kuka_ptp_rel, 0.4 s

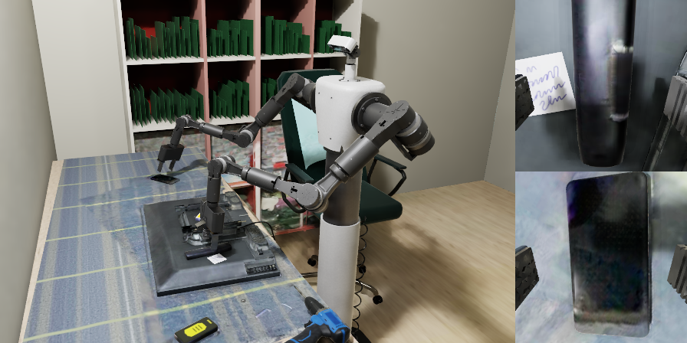R joints -58 61 117 -62 10 82 20, 664 -752 67, 33 -18 -93, -80 -58 -17, 80. L joints -136 -96 143 -64 -27 95 -55, 648 179 97, 11 2 -99, 10 -99 -1, 80. Camera 980 1619 903, -32 -88 -34, -94 34 0

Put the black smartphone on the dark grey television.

R: PTP_REL {A1 -0.24, A2 -0.29, A3 0.22, A4 3.93, A5 1.29, A6 -3.73, A7 -1.65}
